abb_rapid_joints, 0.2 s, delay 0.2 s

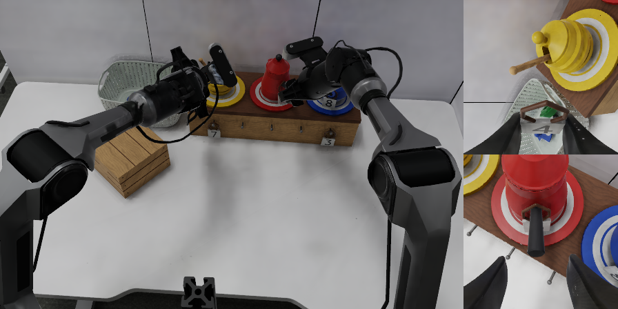R joints 15 118 -103 11 46 -22, 515 -140 186, 49 29 -82, 51 -86 0, 45. L joints -33 114 -96 50 44 -1, 497 85 223, 78 8 -62, -54 -43 -73, 30. Camera -205 -59 891, 61 5 -79, 9 -100 0
T_ROB_R: MoveAbsJ [15.4,117.5,-102.9,11.1,45.7,-21.7], vmax, fine, tool0;
T_ROB_R: g_MoveTo 45.3;
T_ROB_L: MoveAbsJ [-32.9,114.2,-95.8,50.3,44.3,-0.9], vmax, fine, tool0;
T_ROB_L: g_MoveTo 29.6;

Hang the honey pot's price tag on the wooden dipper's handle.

T_ROB_R: g_MoveTo 45.8;
T_ROB_L: MoveAbsJ [-24.8,121.0,-115.4,36.7,47.9,51.4], vmax, fine, tool0;
T_ROB_L: g_MoveTo 0.0;
